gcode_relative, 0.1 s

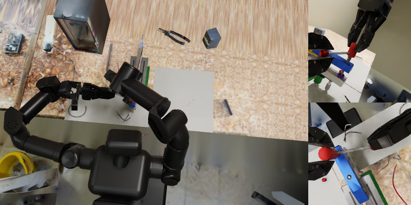R 334 17 221, 0 1 -100, 89 -45 0, 30. L 356 127 202, 9 -98 -20, -48 13 -87, 15. Camera -20 -146 1445, 28 3 -96, 13 -99 0

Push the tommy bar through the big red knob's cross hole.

T1 G91 G1 X0.0 Y0.0 Z0.0 A0.0 B0.0 C0.0 S0.0
T2 G91 G1 X-1.4 Y0.4 Z0.3 A-0.1 B-0.1 C0.8 S0.0
